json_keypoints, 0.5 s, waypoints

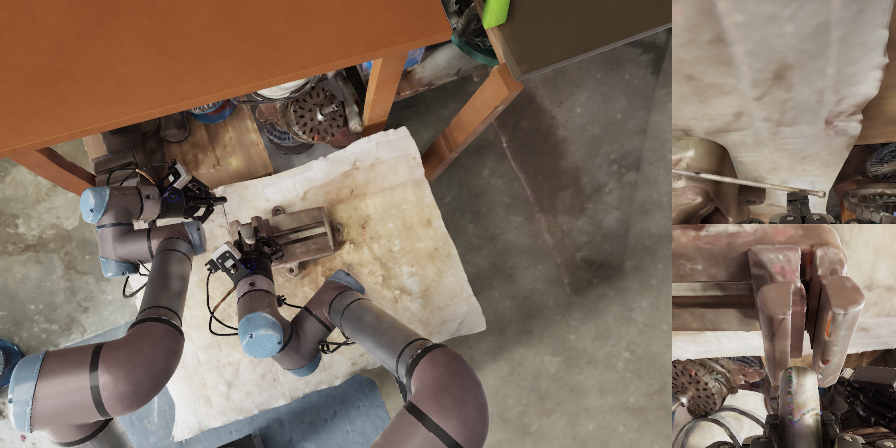R 487 17 187, 76 -9 -64, 12 99 0, 31. L 622 61 59, -9 -76 -64, 99 -11 0, 0. Camera 198 -67 1452, 19 -8 -98, -36 -93 1
{"right": {"points": [395.5, 28.2, 264.5, 483.7, -8.0, 187.4, 489.7, 42.2, 187.3]}, "left": {"points": [632.2, 152.3, 136.2, 632.1, 59.5, 59.5, 611.8, 61.8, 59.4]}}

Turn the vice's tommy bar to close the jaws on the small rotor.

{"right": {"points": [395.2, 27.9, 265.2, 485.0, 6.8, 187.9, 487.4, 26.7, 187.9]}, "left": {"points": [685.6, 146.2, 101.5, 685.4, 53.7, 24.5, 665.5, 55.9, 24.5]}}
